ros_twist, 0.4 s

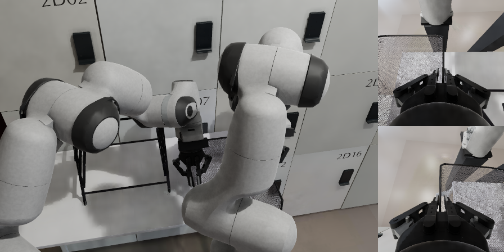R 327 -476 84, -52 7 -85, 0 100 9, 15. L 333 -219 79, -50 -2 -87, 0 100 -2, 17. Camera -447 -60 1063, 72 -13 -68, -18 -98 0

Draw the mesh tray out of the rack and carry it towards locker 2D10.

right_twist: {linear: {x: 0.000, y: 0.000, z: 0.001}, angular: {x: 0.00, y: -0.01, z: 0.00}}
right_gripper: {position: 0.000}
left_twist: {linear: {x: 0.002, y: 0.000, z: 0.000}, angular: {x: 0.00, y: 0.00, z: 0.00}}
left_gripper: {position: 0.000}
